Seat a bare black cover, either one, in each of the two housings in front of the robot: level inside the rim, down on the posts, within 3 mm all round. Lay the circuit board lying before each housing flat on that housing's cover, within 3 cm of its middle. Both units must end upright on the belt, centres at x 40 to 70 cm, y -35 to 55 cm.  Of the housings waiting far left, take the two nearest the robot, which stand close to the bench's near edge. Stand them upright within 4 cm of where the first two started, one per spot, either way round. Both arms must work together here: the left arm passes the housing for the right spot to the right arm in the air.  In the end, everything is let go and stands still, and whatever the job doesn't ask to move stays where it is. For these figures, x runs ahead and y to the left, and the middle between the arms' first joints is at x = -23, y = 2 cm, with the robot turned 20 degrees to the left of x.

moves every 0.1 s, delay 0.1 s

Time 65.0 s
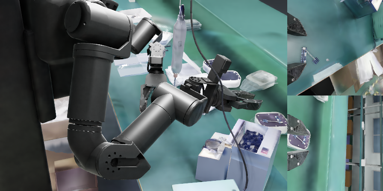C531 R590649493588531537539500408034e474635409 L509678504495571430400500507059e443607595

L491501491500505500500
L493501493500504500500
L493501494500504500500
L493501493500504500500
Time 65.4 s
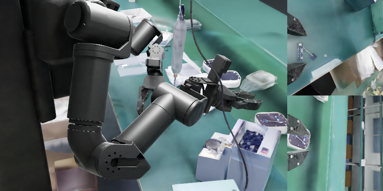C531 R590649493588531537539500408034e474635409 L506678502491572431401501513059e444607595

L494501494500503500500
L494500494500503500500
L496500496
L498499498
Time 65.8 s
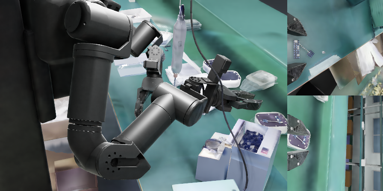C531 R590649493588531537539500408034e474635409 L504679499489572431401501517059e445608594

hold
hold
L500508500500499501500
L500517500500498501500
L499514499
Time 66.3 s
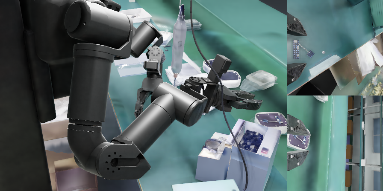C531 R590649493588531537539500408034e474635409 L504680500489572431401501516059e446608593

L498509498
L500508498
L499509499
L499508499
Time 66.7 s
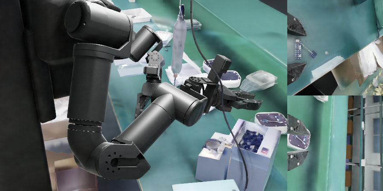C531 R590649493588531537539500408034e474635409 L504685499489572431401500515059e445610592

L500504499
L499502499
L499501499500499500473
L499501499500499500473
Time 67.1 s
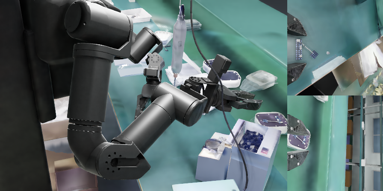C531 R590649493588531537539500408034e474635409 L504686499490572431401500515057e445610592

L499502500500500500479
L500503502500500500489
L500493502500499500489
L500482502501499501489
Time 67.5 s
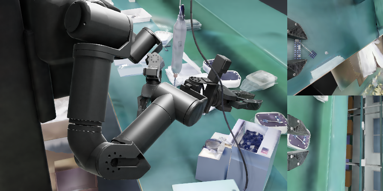C531 R590649493588531537539500408034e474635409 L504685499490572431401501515045e445610592

L501483500
L502490498
L500497499
L500497499
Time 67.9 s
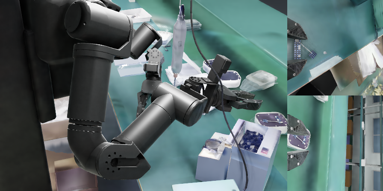C531 R590649493588531537539500408034e474635409 L504681499490572432401500514045e445609593

L500498499
L500498499
L500498499
L500498500
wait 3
L511488511500494500490
L522477522500488499490
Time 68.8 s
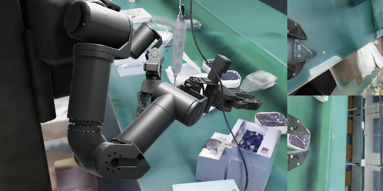C531 R590649493588531537539500408034e474635409 L504680500490572431401499513045e445608594

L529481530500485498490
L527491528500485499490
L523497525500487500490
L522498524500487501490
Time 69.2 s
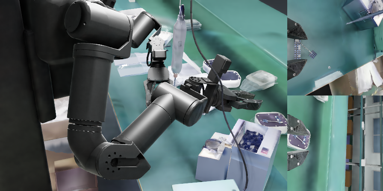C531 R590649493588531537539500408034e474635409 L514674510505572430400501494045e440605598

L524498526500485501490
L522498525500486500490
L522498525500487500490
L524499527500486500490
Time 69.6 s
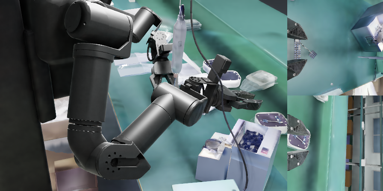C531 R590649493588531537539500408034e474635409 L523672520518571432403500475045e438605600

L523498525501487500490e494506499
L522498525501487501490e495506499
L523497525500486500490
L522498524500487500490
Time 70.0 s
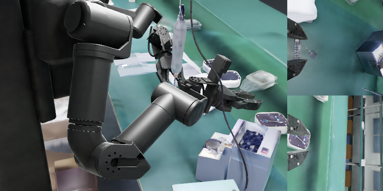C531 R590649493588531537539500408034e474635409 L533671531530572437409501457045e436606600

L521499525500487500490
L524498527500485500490
L522498524499487500490
L522498523499487500490
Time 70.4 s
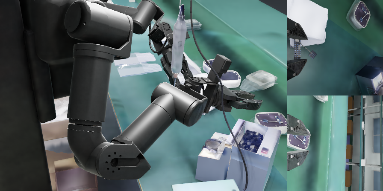C531 R590649493588531537539500408034e474635409 L542669542542572444419501441045e436606600

L523499525500486501490
L522498523500487501490
L522497523500487500490
L523498526500486500490
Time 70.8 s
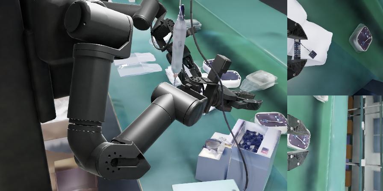C531 R590649493588531537539500408034e474635409 L551668552551572453432501427045e438607598

L521498524500487500490
L522498523500487501490
L523498524499486501490
L522498523499488500490e511507489
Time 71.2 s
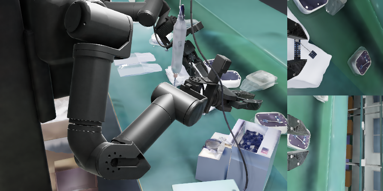C531 R590649493588531537539500408034e474635409 L560667562559572464447501415045e442608596

L522498525500487500490e512507488
L523499525500486501490
L521498522499487500490
L522497524500487500490
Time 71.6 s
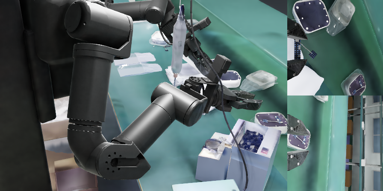C531 R590649493588531537539500408034e474635409 L569665573565572475464501407045e447609592

L523497526500486500490
L522497523500487500490
L522498524499487500490
L522501524499487501490
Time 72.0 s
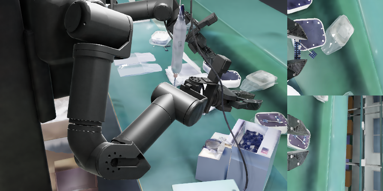C531 R590649493588531537539500408034e474635409 L577664583569571488482501402045e453608587

L521500523500488500490
L513500514500493500490
L505509507500497500490
L502515504
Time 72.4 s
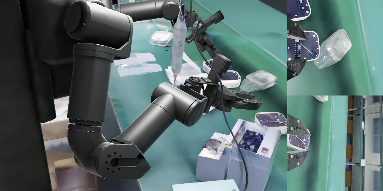C531 R590649493588531537539500408034e474635409 L584664590570571497495500400045e460606582

L500519501500499501490
L500518500
L500514499501499501490
L499512500e501497501
